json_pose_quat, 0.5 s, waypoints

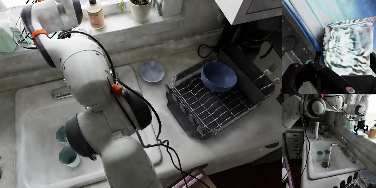R 808 -113 270, 23 -4 -97, 64 -75 18, 79. Camera 53 27 993, 41 -27 -87, -55 -83 0
{"arm": {"position": [0.808, -0.113, 0.270], "rotation": [0.058, 0.929, 0.350, 0.103], "gripper": 0.079}}

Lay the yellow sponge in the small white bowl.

{"arm": {"position": [0.796, -0.111, 0.273], "rotation": [0.064, 0.930, 0.348, 0.097], "gripper": 0.026}}
